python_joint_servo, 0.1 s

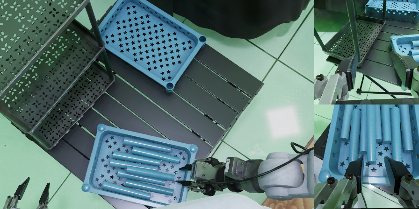R joints -27 22 -73 121 37 -10 5, 187 -54 92, 20 63 -75, 93 -36 -5, 32. L joints 137 -58 -52 -120 -27 -14 22, 224 290 191, 79 -37 -50, -42 -91 0, 45. Camera 102 25 1334, 22 -4 -97, -19 -98 0
right.servo_j([-0.475, 0.384, -1.278, 2.107, 0.638, -0.176, 0.092])
right.gripper.move(0.032)
left.servo_j([2.383, -1.009, -0.911, -2.086, -0.468, -0.237, 0.377])
left.gripper.move(0.045)

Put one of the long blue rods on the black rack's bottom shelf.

right.servo_j([-0.523, 0.483, -1.297, 2.027, 0.589, -0.166, 0.181])
right.gripper.move(0.031)
